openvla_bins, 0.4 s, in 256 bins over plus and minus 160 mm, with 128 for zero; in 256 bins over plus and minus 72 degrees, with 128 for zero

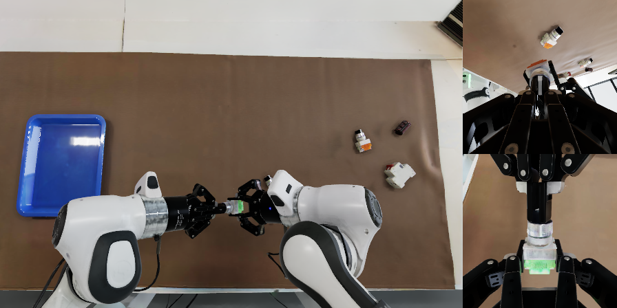R 6 141 685, -71 14 68, -6 -99 14, 38. L -30 139 648, 72 7 69, 22 -97 -13, 9. Camera 875, 2 -14 -99

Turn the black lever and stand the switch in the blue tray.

128 128 128 128 128 128 19 128 128 127 128 128 128 1
